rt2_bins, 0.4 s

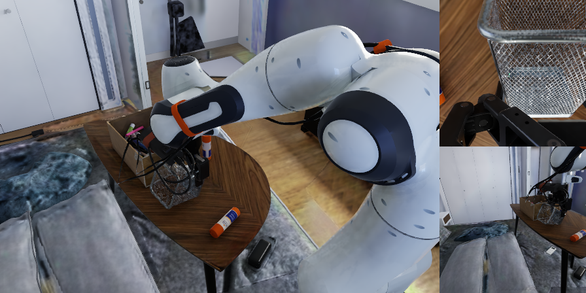R 480 71 67, 0 -1 -100, 100 6 0, 79. Camera -141 433 739, 63 -47 -62, -59 -80 1

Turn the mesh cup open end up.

0 129 129 126 187 132 129 142
